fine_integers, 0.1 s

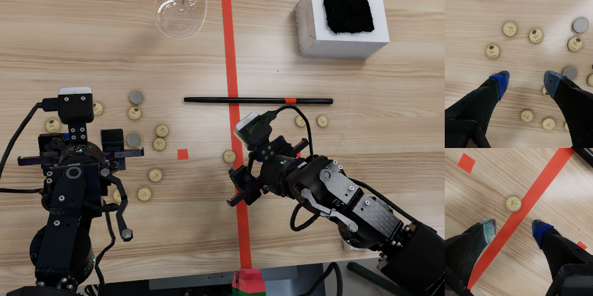R 267 -1 31, 32 23 -92, 58 -82 0, 44. L 312 260 48, 52 3 -85, 7 -100 0, 45. Camera 151 201 701, 20 -24 -95, -6 -97 23
26699,-97,3133,-28231,-8990,-5774,4417,31173,26045,4777,-30046,-983,-8474,4499

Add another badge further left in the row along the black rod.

26699,-97,3133,-28231,-8990,-5774,4496,31448,27846,4718,-29948,-1317,-8600,4552
